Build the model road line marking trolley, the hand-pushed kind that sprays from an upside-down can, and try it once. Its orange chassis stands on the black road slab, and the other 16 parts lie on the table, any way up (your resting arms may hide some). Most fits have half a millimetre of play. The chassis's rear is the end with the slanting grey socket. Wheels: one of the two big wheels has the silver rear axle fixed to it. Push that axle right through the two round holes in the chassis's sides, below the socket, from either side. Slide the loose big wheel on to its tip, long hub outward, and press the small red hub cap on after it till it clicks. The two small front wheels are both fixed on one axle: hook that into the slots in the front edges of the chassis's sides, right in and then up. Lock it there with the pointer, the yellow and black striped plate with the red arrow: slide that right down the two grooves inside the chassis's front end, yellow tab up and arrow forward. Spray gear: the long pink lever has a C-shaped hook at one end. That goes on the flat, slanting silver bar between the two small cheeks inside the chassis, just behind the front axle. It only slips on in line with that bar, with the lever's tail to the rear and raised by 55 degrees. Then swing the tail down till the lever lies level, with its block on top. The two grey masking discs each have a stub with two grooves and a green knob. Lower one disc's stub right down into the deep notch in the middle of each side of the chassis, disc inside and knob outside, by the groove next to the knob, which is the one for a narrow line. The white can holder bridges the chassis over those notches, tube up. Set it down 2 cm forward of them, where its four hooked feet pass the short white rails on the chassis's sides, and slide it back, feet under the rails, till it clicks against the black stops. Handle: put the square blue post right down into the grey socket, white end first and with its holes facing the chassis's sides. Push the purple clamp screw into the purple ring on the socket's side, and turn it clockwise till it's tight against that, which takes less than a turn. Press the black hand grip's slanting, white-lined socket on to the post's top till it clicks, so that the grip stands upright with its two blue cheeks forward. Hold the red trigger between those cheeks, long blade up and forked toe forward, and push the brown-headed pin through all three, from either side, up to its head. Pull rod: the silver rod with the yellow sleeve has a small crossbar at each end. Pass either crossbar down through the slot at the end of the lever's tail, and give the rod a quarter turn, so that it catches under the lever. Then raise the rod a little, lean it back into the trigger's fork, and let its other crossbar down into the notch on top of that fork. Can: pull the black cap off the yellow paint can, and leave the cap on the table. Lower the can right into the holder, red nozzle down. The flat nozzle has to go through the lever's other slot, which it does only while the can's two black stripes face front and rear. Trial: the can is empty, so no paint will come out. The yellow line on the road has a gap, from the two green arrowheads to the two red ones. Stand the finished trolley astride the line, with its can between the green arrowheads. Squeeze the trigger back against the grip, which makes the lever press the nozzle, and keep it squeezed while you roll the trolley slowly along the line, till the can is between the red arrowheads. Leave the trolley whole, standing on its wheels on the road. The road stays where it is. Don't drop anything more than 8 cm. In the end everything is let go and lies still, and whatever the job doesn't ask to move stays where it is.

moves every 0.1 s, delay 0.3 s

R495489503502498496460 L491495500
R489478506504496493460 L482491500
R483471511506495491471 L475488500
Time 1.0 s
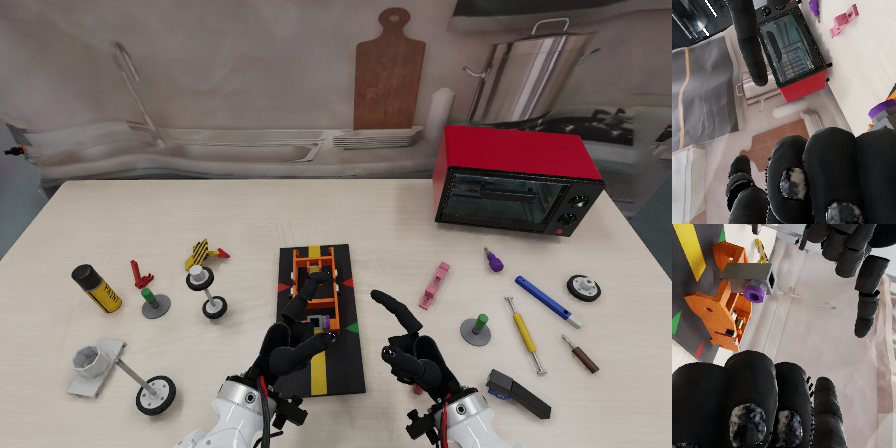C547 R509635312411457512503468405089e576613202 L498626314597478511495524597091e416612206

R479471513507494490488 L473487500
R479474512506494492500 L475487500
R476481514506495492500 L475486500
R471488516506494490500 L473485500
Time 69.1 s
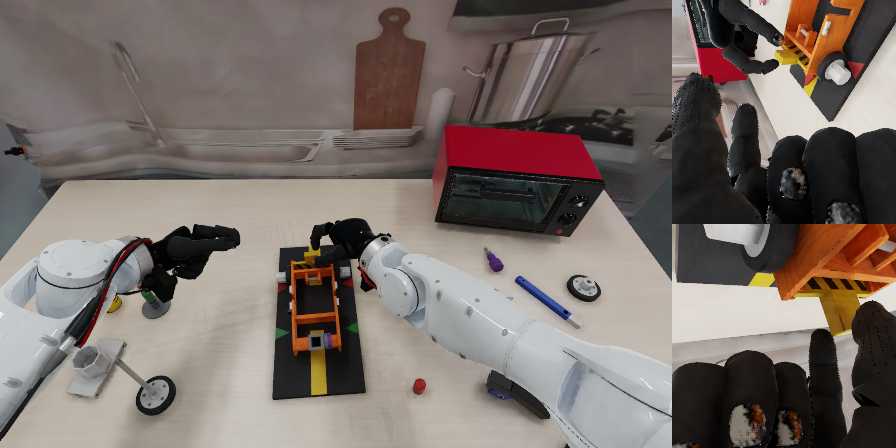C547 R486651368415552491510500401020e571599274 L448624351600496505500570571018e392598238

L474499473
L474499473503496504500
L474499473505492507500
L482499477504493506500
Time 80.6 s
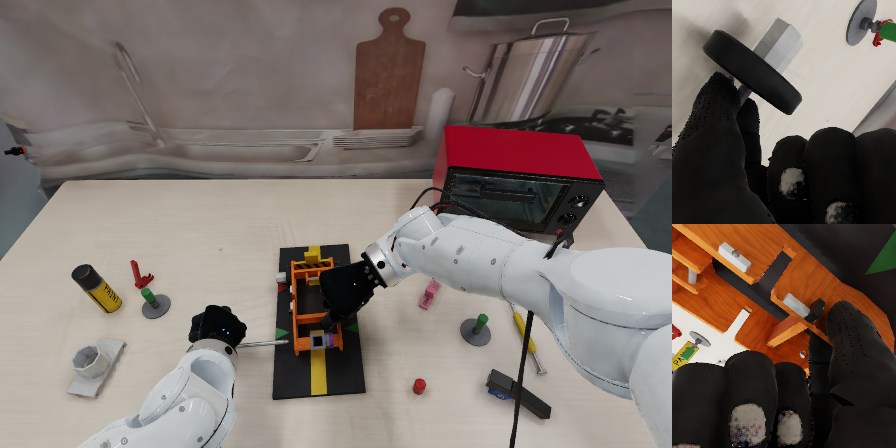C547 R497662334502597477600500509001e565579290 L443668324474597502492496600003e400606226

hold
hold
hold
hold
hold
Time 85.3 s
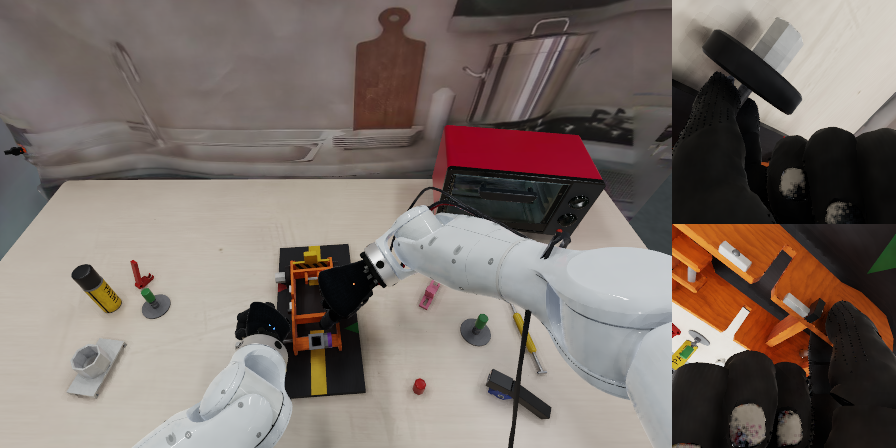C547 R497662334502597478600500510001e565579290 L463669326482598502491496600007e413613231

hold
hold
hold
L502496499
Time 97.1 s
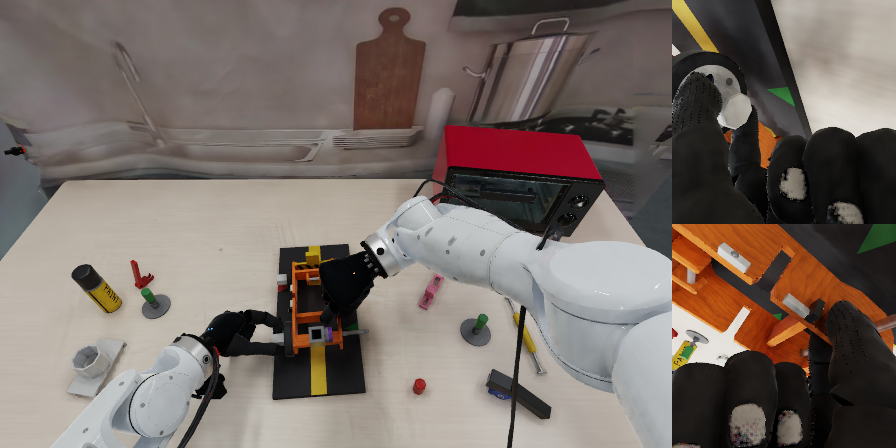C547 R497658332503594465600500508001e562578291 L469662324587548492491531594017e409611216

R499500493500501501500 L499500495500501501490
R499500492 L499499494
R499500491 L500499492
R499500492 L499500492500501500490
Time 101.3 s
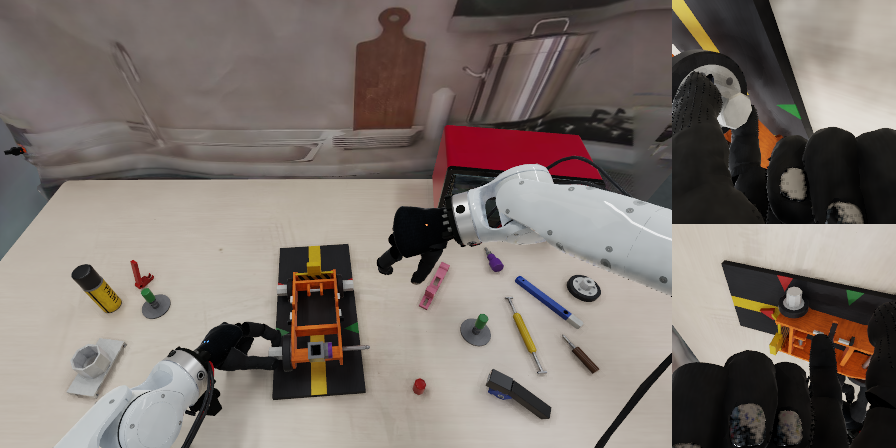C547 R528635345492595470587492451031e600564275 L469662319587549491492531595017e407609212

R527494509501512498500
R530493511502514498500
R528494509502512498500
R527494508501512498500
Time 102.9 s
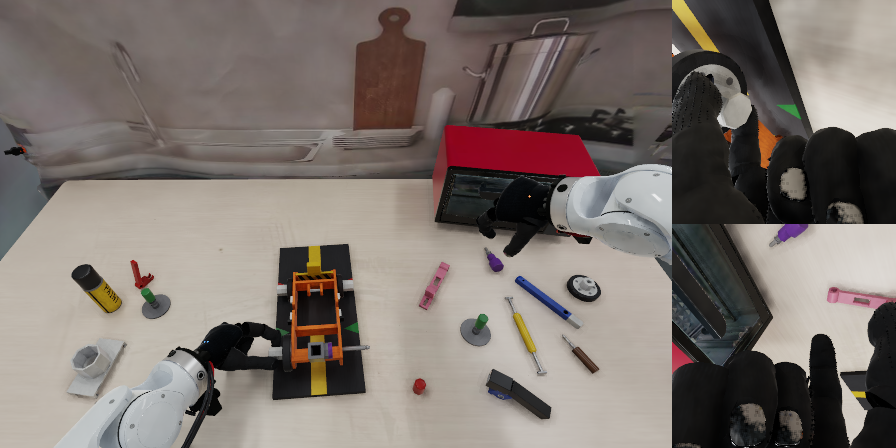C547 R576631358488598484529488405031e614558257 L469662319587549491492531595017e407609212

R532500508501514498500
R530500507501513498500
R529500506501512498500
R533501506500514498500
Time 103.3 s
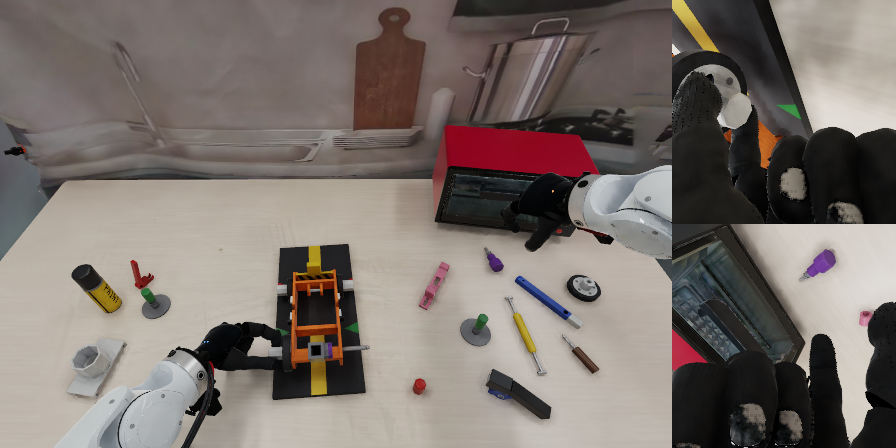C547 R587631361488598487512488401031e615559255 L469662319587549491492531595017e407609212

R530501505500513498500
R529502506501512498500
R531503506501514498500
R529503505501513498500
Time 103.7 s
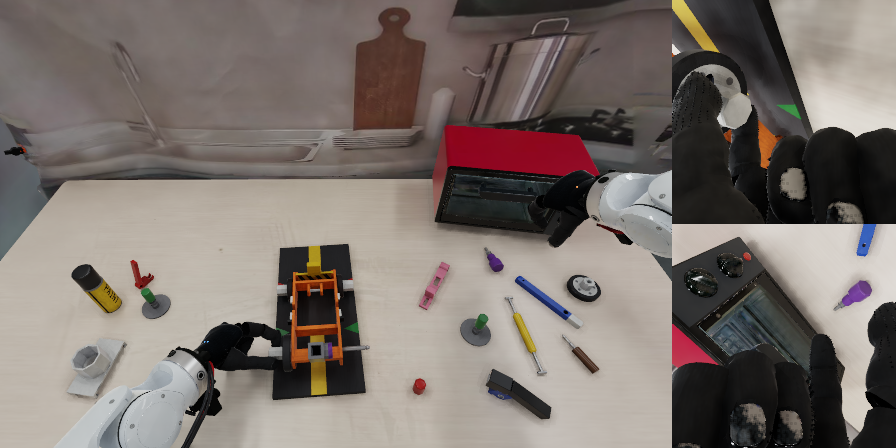C547 R600631363489599490493489401031e615559255 L469662319587549491492531595017e407609212

R528504505501512498500
R531505505501514498500
R528505503500512498500
R527508502500512498500
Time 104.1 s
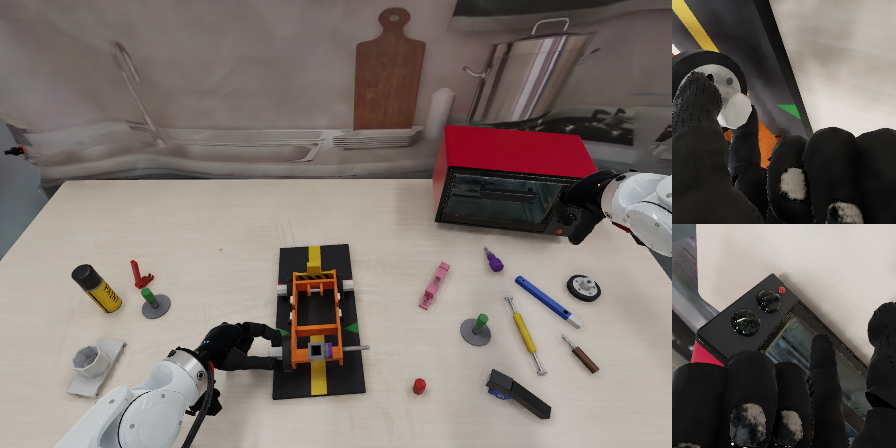C547 R612632366491599493475491404031e614560256 L469662319587549491492531595017e407609212

R530512502501514498500
R526512500501512498500e495511505
R519519495500513498500e495514504
R516527492501515498500
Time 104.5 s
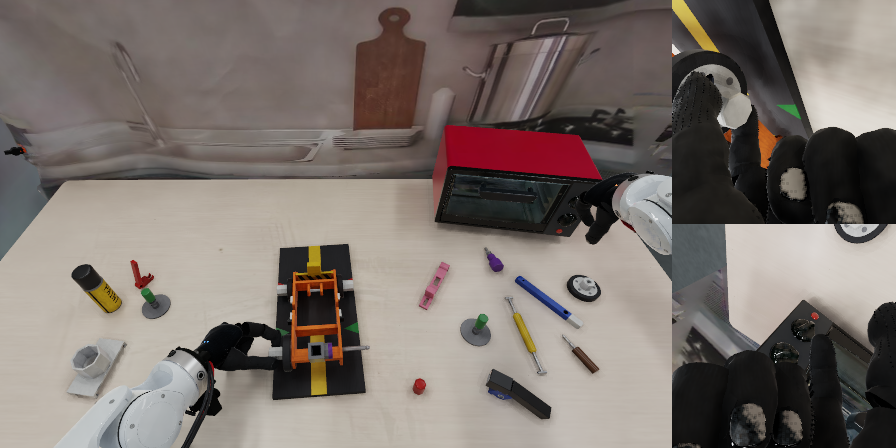C547 R624635367493600496458493410031e613562258 L469662319587549491492531595017e407609212

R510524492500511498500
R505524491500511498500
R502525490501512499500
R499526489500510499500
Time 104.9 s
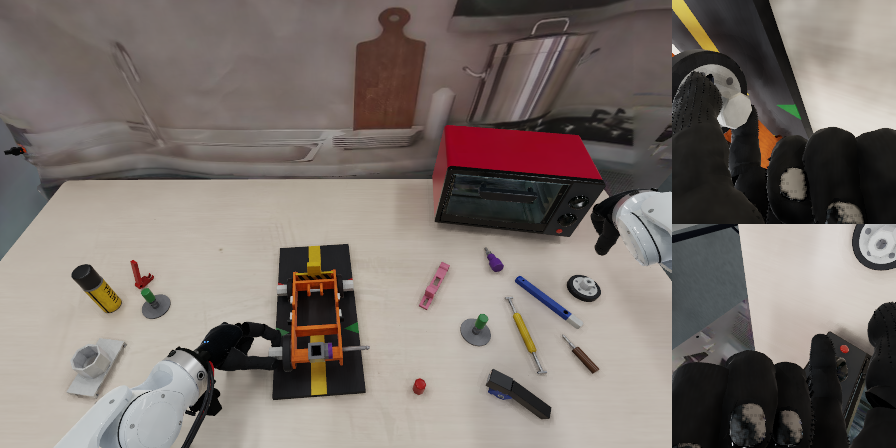C547 R632643365496600498441497419031e610567261 L469662319587549491492531595017e407609212

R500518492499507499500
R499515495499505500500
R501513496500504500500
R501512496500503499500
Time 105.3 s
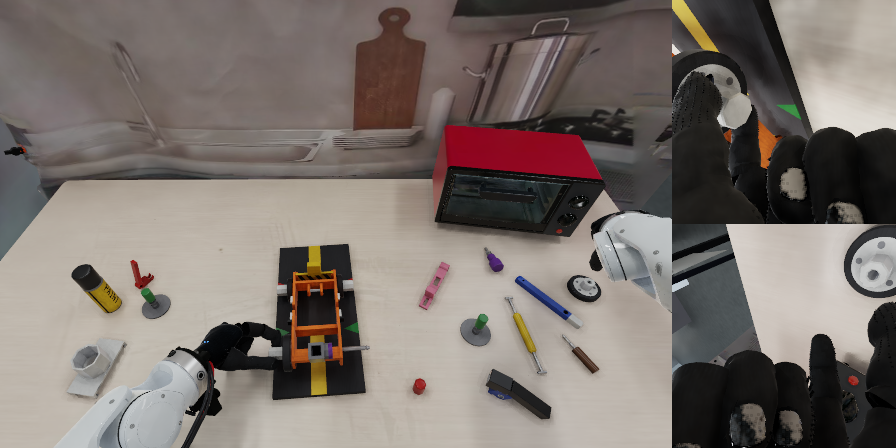C547 R633652362499600500430499429031e608571262 L469662319587549491492531595017e407609212

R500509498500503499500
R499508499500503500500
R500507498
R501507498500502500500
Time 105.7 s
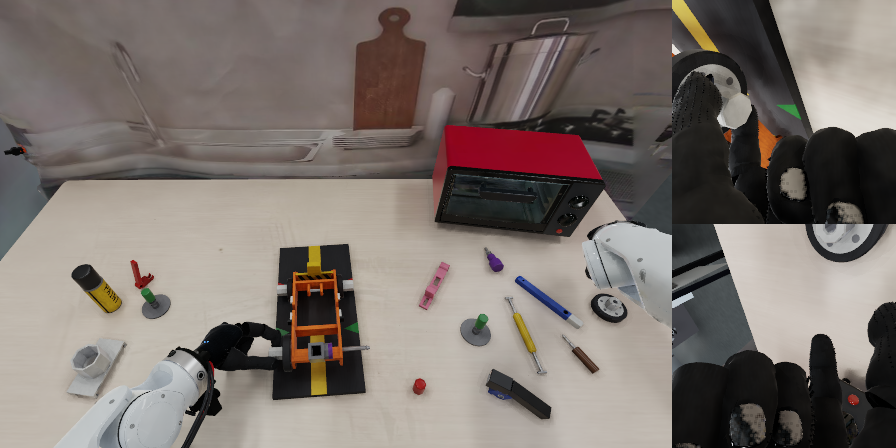C547 R633658360500600500426500433031e606574264 L469662319587549491492531595017e407609212

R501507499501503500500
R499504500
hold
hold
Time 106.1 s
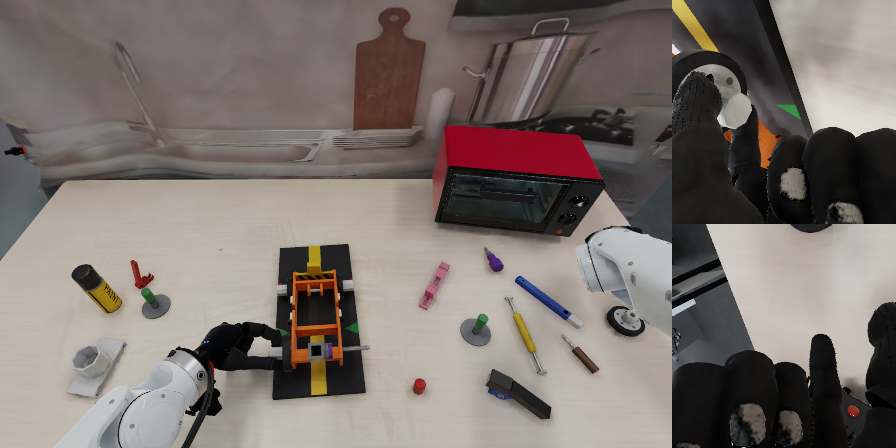C547 R633661360500600500424500435031e605575265 L469662319587549491492531595017e407609212

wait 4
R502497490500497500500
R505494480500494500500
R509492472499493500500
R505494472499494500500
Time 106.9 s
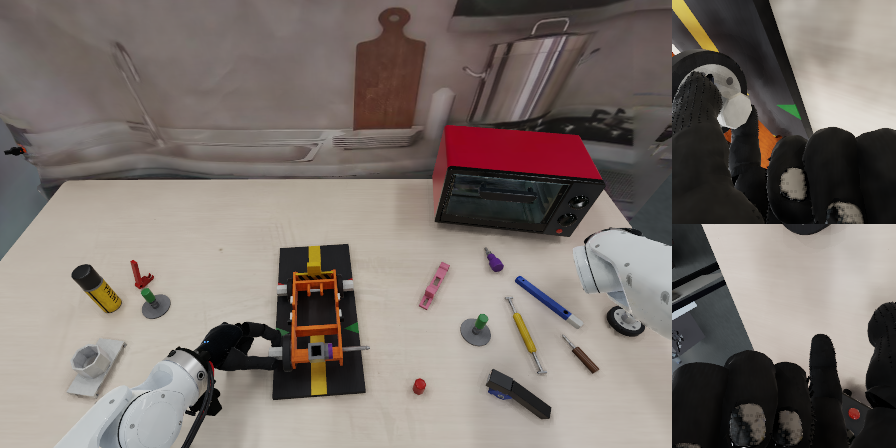C547 R633661359500600501424500435031e605575264 L469662319587549491492531595017e407609212

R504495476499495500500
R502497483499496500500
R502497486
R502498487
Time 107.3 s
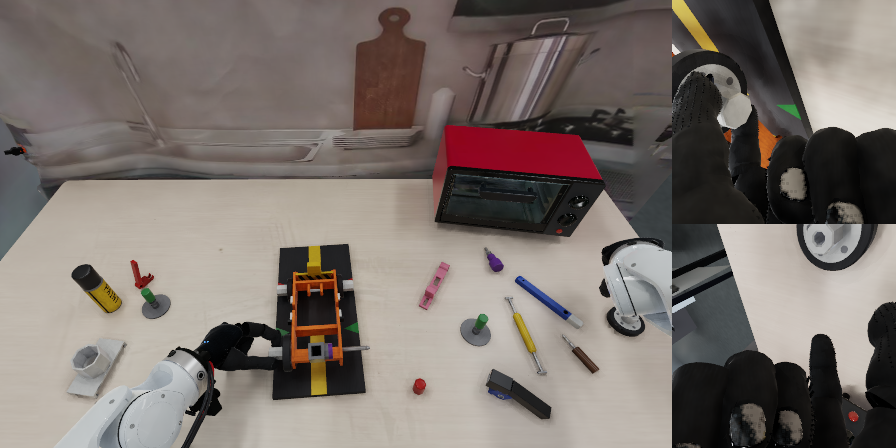C547 R636657349499600500429500430031e613570254 L469662319587549491492531595017e407609212

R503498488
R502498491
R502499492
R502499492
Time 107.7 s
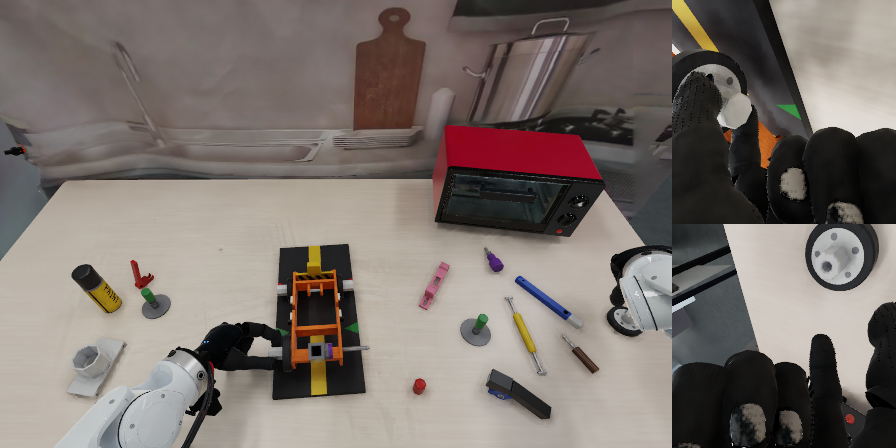C547 R637656344499600500431499428031e616567249 L469662319587549491492531595017e407609212

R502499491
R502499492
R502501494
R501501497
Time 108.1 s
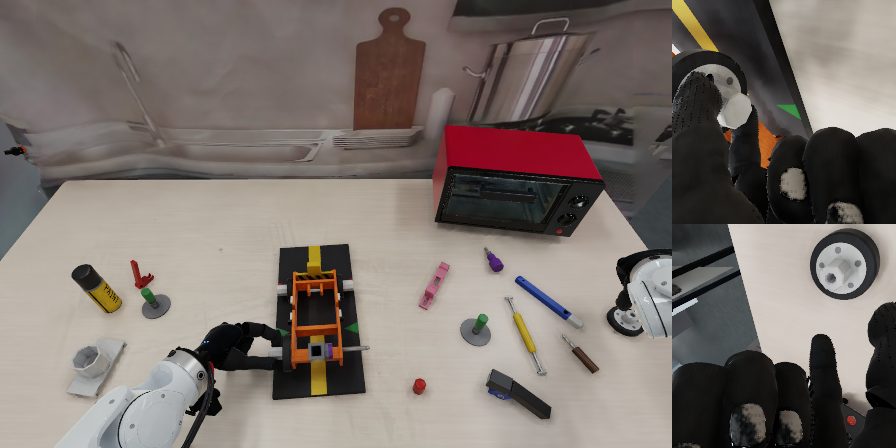C547 R637655341499600500431499428031e617566247 L469662319587549491492531595017e407609212

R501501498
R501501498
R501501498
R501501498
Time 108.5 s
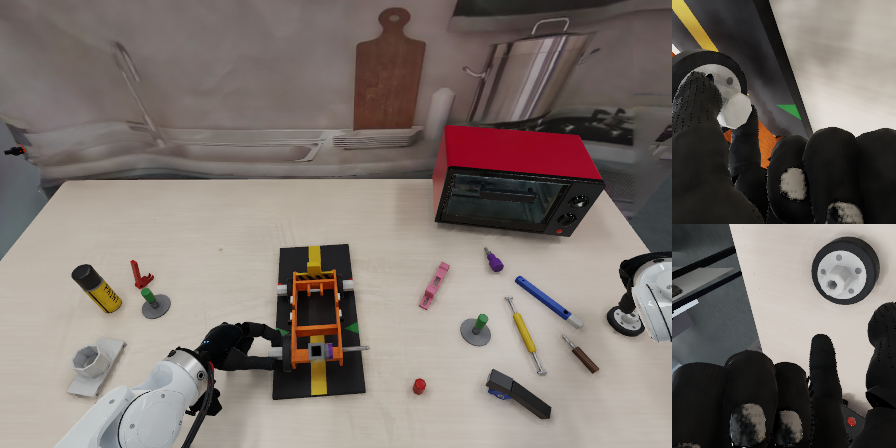C547 R638655340499600500431499428031e617565245 L469662319587549491492531595017e407609212

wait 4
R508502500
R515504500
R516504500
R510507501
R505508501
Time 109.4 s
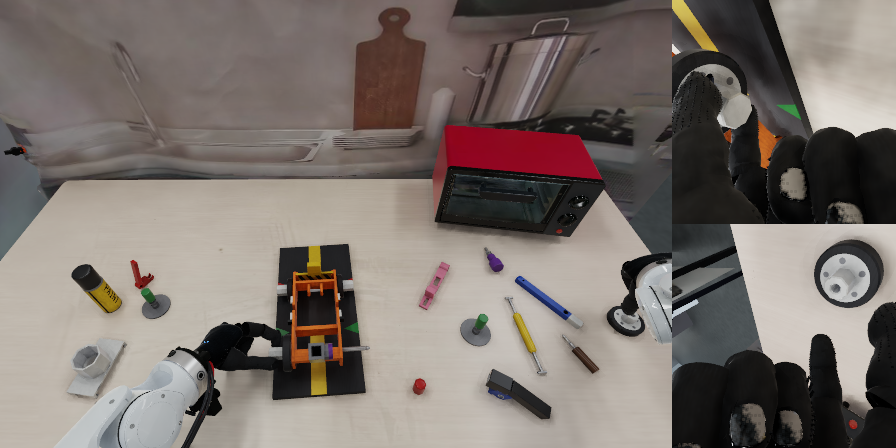C547 R640655340499600500431499428031e617565245 L469662319587549491492531595017e407609212

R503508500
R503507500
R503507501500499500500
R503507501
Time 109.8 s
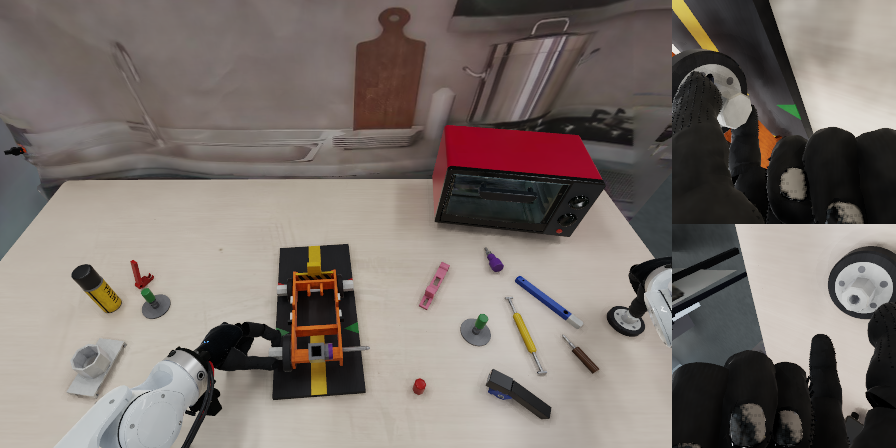C547 R644658339499600500431499428031e617566246 L469662319587549491492531595017e407609212

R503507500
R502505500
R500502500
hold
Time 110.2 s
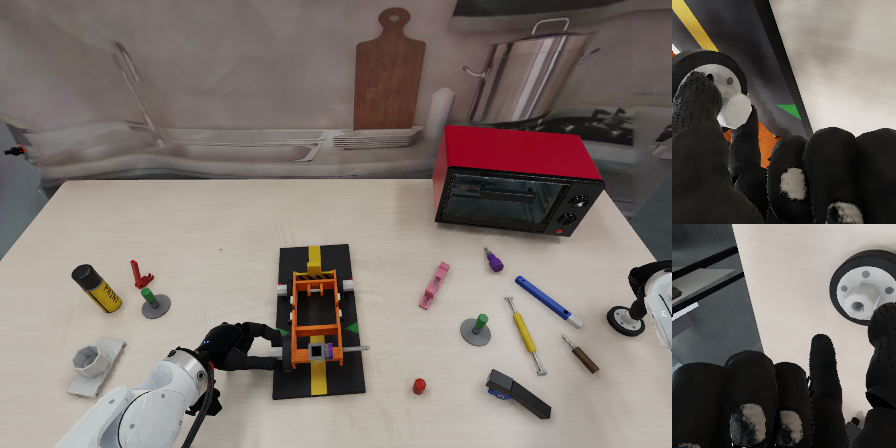C547 R645660340499600500431500427031e616568247 L469662319587549491492531595017e407609212

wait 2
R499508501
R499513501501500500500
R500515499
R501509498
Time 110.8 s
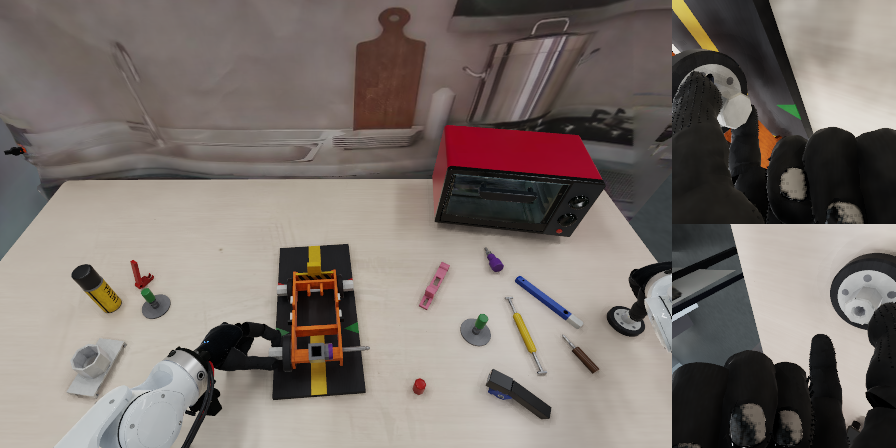C547 R646661340499600500431500427031e616568248 L469662319587549491492531595017e407609212

R501507499
R501506501
R500507500
R500507500
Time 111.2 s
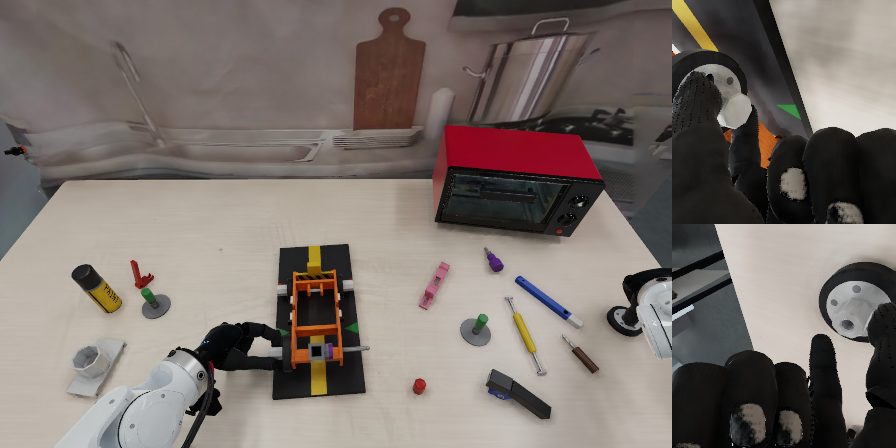C547 R645666340499600501431500427032e615571249 L469662319587549491492531595017e407609212

R500507500
R500508500
R500505500500500500467
R500502499500500500467
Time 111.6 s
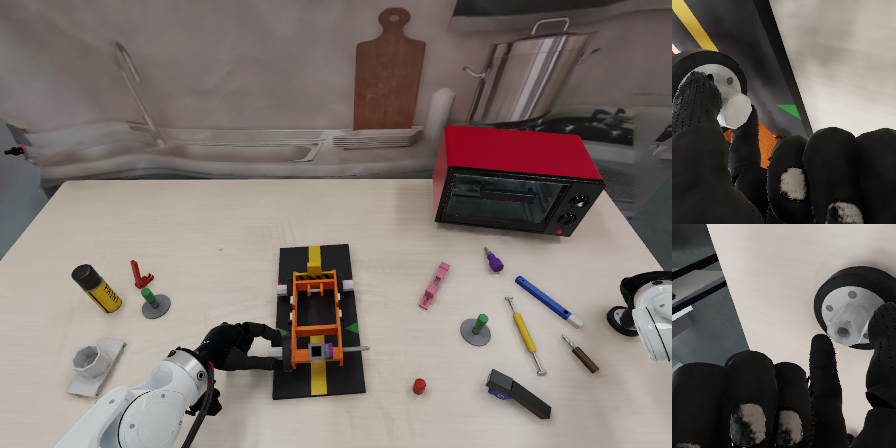C547 R645668340500600501431500427032e614572250 L469662319587549491492531595017e407609212

R501500500500500499486
R501500500500500500486
R500500500500500500486
hold
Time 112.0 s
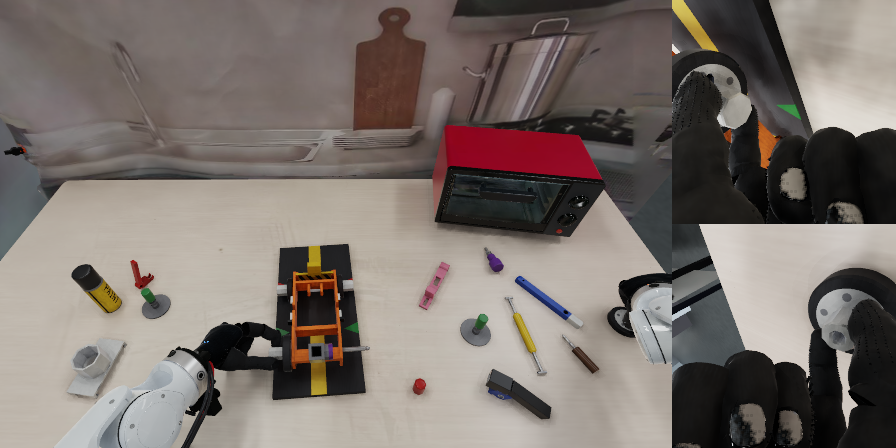C547 R645670340500600501431500427017e613573251 L469662319587549491492531595017e407609212

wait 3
R498488500500500502490
R497476500500500503490
R486463501501499509490
R472460500502498515490
R467467499502498515490
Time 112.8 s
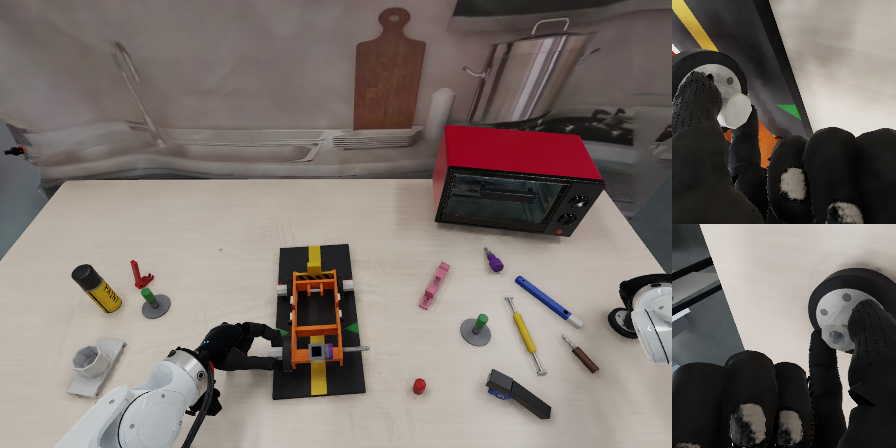C547 R645666339498600500431498428017e615570248 L469662319587549491492531595017e407609212

R466478499502498513490
R465483498501498512490
R480489499501498507490
R480491500501498507490
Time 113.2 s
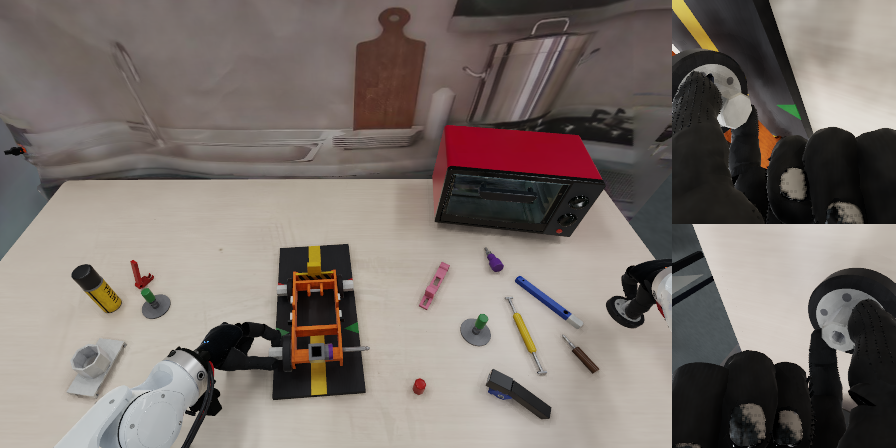C547 R632654337477597501434485426017e619562241 L469662319587549491492531595017e407609212

R471493497501499510490
R464492497502498512490
R478494498501499507490
R480496497501499507490
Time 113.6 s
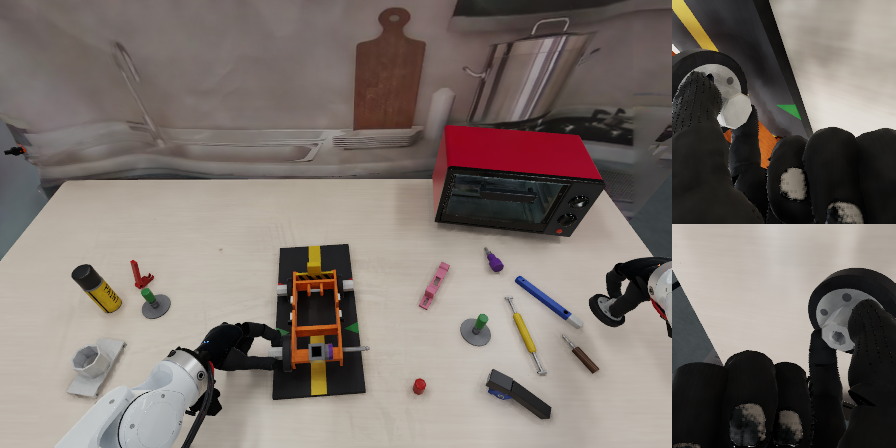C547 R623652336466594501437478425017e620560238 L469662319587549491492531595017e407609212

R471496497501499511490
R465496496501498512490
R479496498501498507490
R479497497501499507490
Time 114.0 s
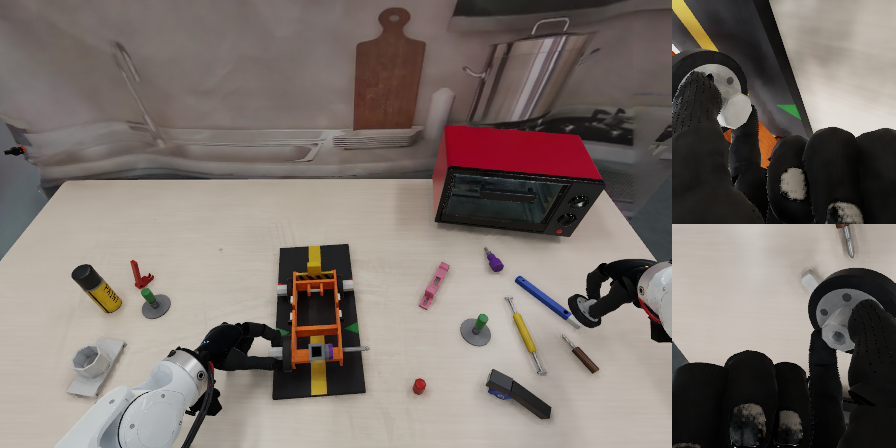C547 R610650334451587501443469424017e620558236 L469662319587549491492531595017e407609212

R471497497501499510490
R464498496501498512490
R478498498501499507490
R478500497501499507490
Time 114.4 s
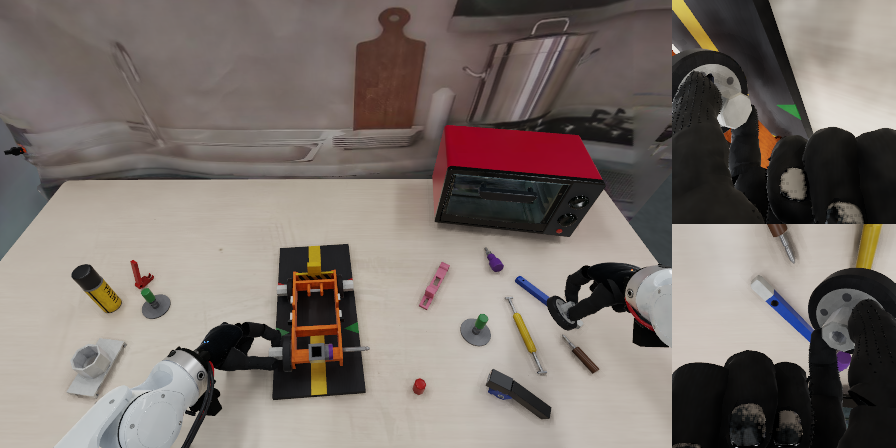C547 R599649333440580501449463423017e620558235 L469662319587549491492531595017e407609212

R470500496501499511490
R464501494500498512490
R477501496500498507490
R477500496500498507490
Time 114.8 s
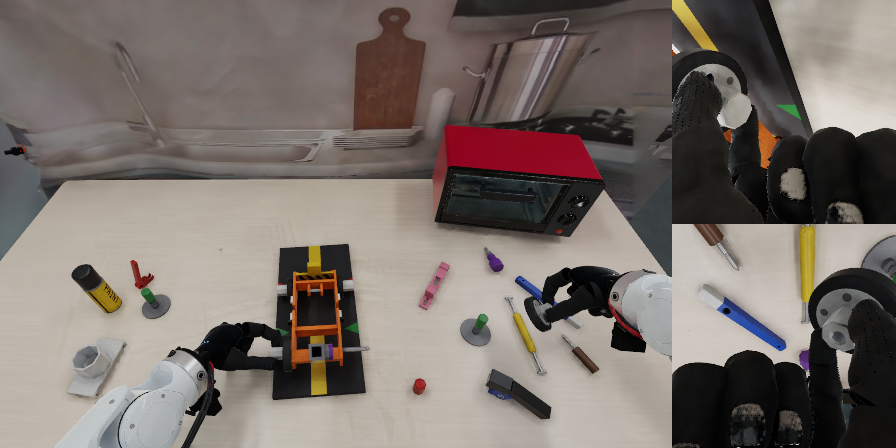C547 R590648332431573502454458422017e620558235 L469662319587549491492531595017e407609212

R470500496501499511490
R463501494501498512490
R477502495500499507490
R477502496500499508490
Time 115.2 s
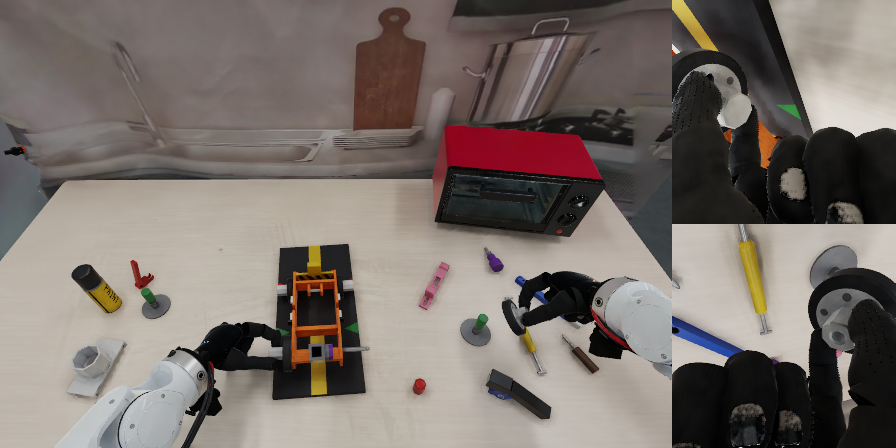C547 R578648330422563500462453421017e620559236 L469662319587549491492531595017e407609212

R470502496501499511490
R464503494500498512490e497515503
R477502495500498507490e498511500
R477501497501499508490
